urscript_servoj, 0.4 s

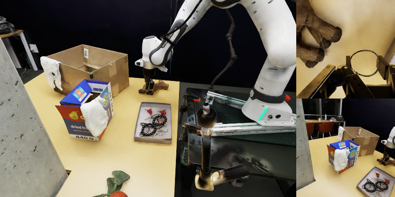R joints -28 43 10 -107 -12 150 -38, 598 -185 91, 1 2 -100, -47 88 1, 47. Camera 404 752 683, 17 -80 -57, -98 -21 0
servoj([-0.4831, 0.7523, 0.1727, -1.8736, -0.2087, 2.6168, -0.6659])
rq_move(119)

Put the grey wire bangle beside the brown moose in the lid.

servoj([-0.3236, 0.6208, 0.1111, -2.1108, -0.1736, 2.7257, -0.3234])
rq_move(235)
